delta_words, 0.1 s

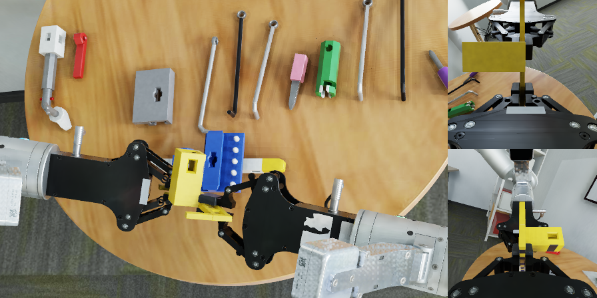R -186 573 136, -96 0 28, 27 -35 90, 5. L -224 601 158, 93 34 -14, -27 35 -90, 5. Camera 715, -28 91 31, 96 29 0

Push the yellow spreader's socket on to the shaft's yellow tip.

R right 0 tipaway 0 close 5 L right 0 tipaway 0 open 13
